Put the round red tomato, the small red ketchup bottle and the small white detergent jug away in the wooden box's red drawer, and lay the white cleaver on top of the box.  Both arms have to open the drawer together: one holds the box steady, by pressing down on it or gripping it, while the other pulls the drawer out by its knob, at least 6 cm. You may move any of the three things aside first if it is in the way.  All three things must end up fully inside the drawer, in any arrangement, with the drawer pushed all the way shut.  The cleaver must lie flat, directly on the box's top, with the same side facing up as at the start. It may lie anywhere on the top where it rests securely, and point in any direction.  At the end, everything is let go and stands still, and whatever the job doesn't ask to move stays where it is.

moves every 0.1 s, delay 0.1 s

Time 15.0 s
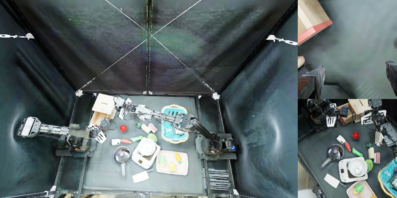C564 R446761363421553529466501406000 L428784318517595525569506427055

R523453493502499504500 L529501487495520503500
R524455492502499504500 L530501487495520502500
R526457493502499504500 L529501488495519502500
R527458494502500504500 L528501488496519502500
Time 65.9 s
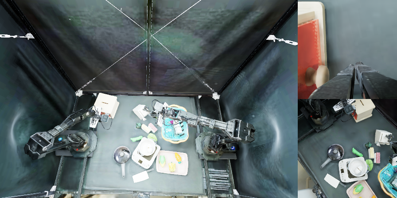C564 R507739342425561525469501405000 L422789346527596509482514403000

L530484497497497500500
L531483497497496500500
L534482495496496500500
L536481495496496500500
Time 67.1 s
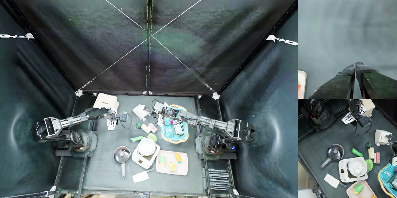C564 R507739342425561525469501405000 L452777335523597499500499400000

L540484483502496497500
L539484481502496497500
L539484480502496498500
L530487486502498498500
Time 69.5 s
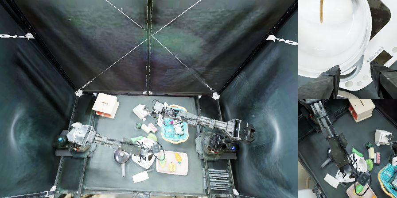C564 R507739342425561525469501405000 L501778282517598508523504403026

L521493469501499497500
L521493467500500497500
L520491469500499497500
L520491473500498497500
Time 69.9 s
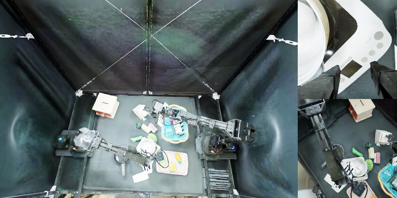C564 R507739342425561525469501405000 L505780272515598509525505403026

L519492474500498496500
L518494475500499497500
L518499477500498497500
L516502481501497498500
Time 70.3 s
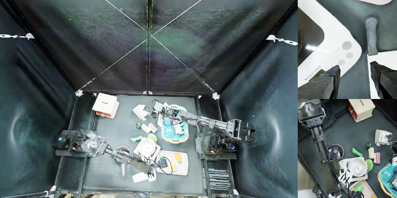C564 R507739342425561525469501405000 L510784263513599510527506404026

L514497488500497497500
L511496493500498497500
L511495496500497497500
L510496498500497497500
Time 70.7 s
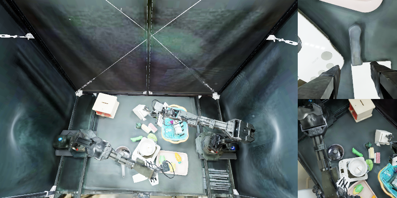C564 R507739342425561525469501405000 L513790259510599512531508405026

L509495498500498496500
L509492498500499496500
L509490497499499496500
L509490497499499496500
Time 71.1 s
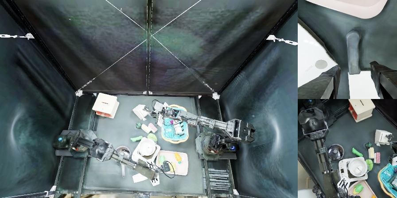C564 R507739342425561525469501405000 L513794259508599513533510406026

L509490498499498496500
L508489497499499496500
L508486498499500496500
L508483498499500495500
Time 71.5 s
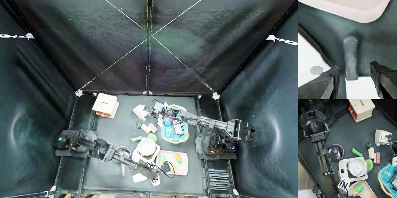C564 R507739342425561525469501405000 L514796258507599513534510407026

L507482498499500495500
L507482498499500495500
L507482498499500495500
L507482499499500495500
L507482498499500495500
L506481499499500496500
L506482499499500496500
L507482499499500495500
L507483499499500495500
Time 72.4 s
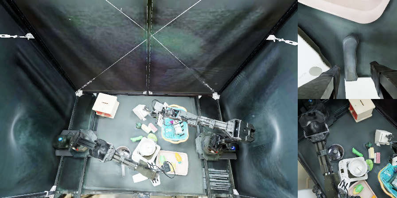C564 R507739342425561525469501405000 L514797258507599513534510407026

L507482499499500495500
L507482500500500496500
L506482499499500496500
L507482500499500495500
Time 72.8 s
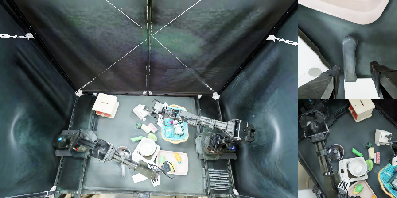C564 R507739342425561525469501405000 L514797258507599513534510407026

L507482498499500495500
L507482499499500495500
L506482499499500496500
L506482499500500496500
L506482499499500496500
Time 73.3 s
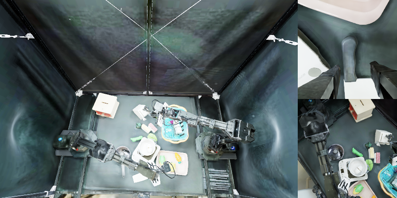C564 R507739342425561525469501405000 L514797258507599513534510407026

L506483499499500495500
L507483499499500495500
L506483499499500495500
L505482500500500496500
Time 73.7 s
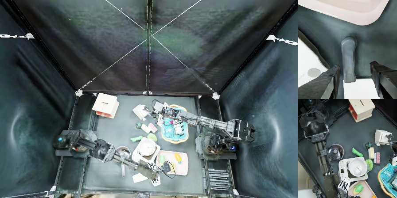C564 R507739342425561525469501405000 L514797258508599513534510407026

L505482499500500496500
L504487501500500496500
L503493502499500495500
L502501504499499496500
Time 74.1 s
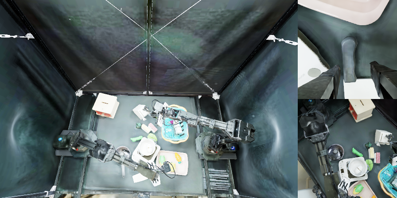C564 R507739342425561525469501405000 L514798258508599513534510407026

L502503504499499496500
L504504504499500496500
L505507503499500496500
L506505504500500496500
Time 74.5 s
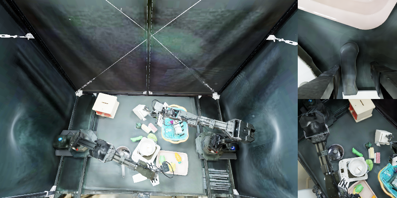C564 R507739342425561525469501405000 L513804258508599513534509407026

L505505505500499496500
L504503505
L503504505
L502503505
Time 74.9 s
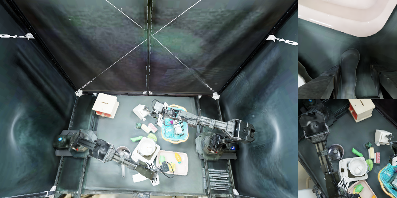C564 R507739342425561525469501405000 L514805258512599512535507407026

L501504506
L501503505501500500474
L501504505501500500474
L500503509502499501484
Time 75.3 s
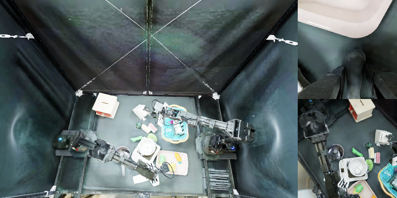C564 R507739342425561525469501405000 L515805257513599511534506406016

L499503509502499501485
L500503510502499501485
L500503509502499501485
L498487509
L497472510
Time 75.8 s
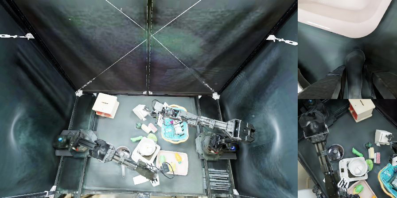C564 R507739342425561525469501405000 L514805257512599511534507406016

L497459509
L502445507
L504434507498500494490
L504429509497500493490
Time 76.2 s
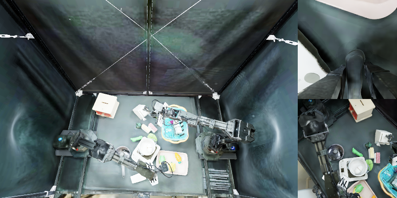C564 R507739342425561525469501405000 L510799259505599515535512407016

L499435519498499493490
L493443526499499494490
L490452531499498494490
L487459533499498495490
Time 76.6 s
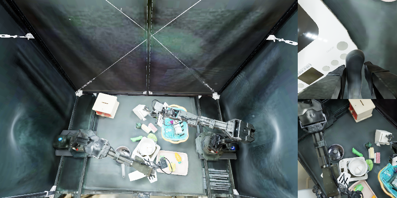C564 R507739342425561525469501405000 L508787264506599514536511407016

L486463534499499495490
L487465531499499495490
L490468526499499495490
L492471522499499495490
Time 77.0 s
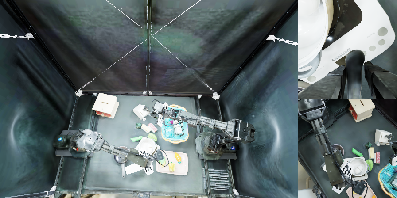C564 R507739342425561525469501405000 L501780275506599514538511408016

L493475519499500495490
L495476516499500495490
L497477513499500495490
L498478512500500495490
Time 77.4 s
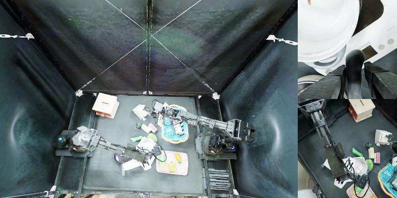C564 R507739342425561525469501405000 L499778279507599513538510408016

L498479512500500495490
L498479512500500495490
L499479513500500495490
L499480511500500495490
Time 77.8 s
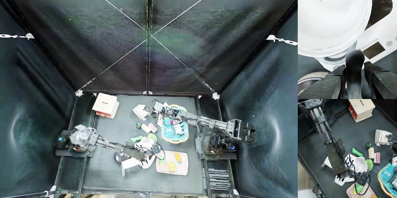C564 R507739342425561525469501405000 L497776282507599513538510408016

L500482509500500496490
L502482507500500496490
L502483505500500496490
L503483505500500495490
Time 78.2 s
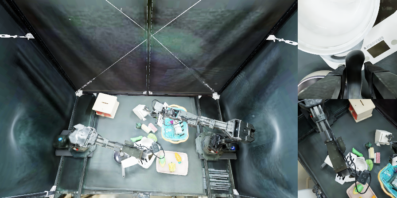C564 R507739342425561525469501405000 L496776283506599514538510408016

L503483505500500495490
L503483505500500495490
L503483505500500495490
L503483505500500495490
L502483505500500496490
L502483505500500496490
L503483505500500495490
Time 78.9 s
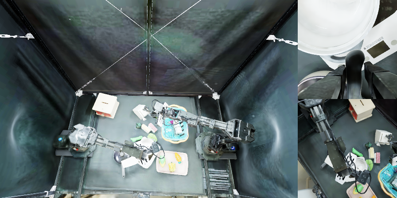C564 R507739342425561525469501405000 L496776283507599513538510408016

L503483505500500495490
L503483505500500495490
L503483505500500495490
L503483505500500495490
L502483505500500496490
L502482505500500496490
L502483505500500495490
L503483505500500495490
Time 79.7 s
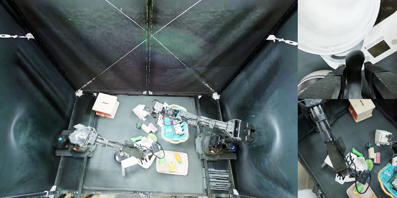C564 R507739342425561525469501405000 L496776283506599513538510408016

L503482505500500495490
L503483505500500495490
L503483505500500495490
L503483505500500495490
L503483505500500496490
L502483505500500496490
L495478517500499495490
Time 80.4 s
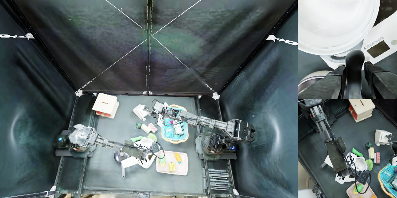C564 R507739342425561525469501405000 L496776283507599513538510408016

L488474529500499495490
L488473531500499495490
L485475533500499496490
L482477534500499496490
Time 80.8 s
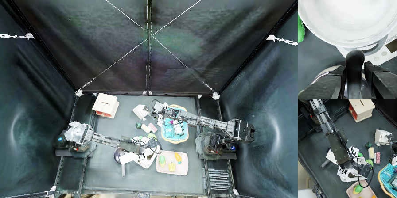C564 R507739342425561525469501405000 L492773290507599513539510409016

L483478530500499496490
L482479533500498495490
L480481534500499496490
L481481534500498496490
